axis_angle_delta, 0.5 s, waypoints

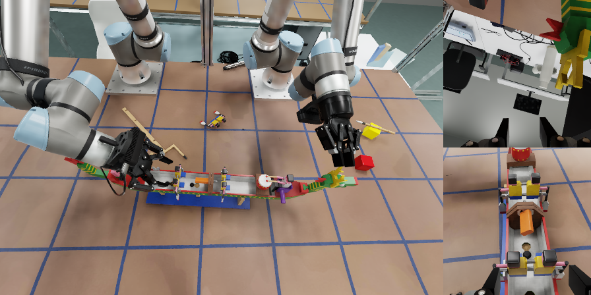R 603 -106 172, 4 71 -71, 100 -6 -1, 70. L 630 345 315, 95 4 -31, -13 95 -29, 33. Camera 816 17 706, -50 7 -86, 2 100 6

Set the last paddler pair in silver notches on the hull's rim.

right position: 0.0 0.0 0.0; rotation: 0.99 0.13 -0.02 0.1; gripper: 7.0
left position: 0.7 14.2 -4.8; rotation: -0.70 0.34 0.63 35.4; gripper: 3.3
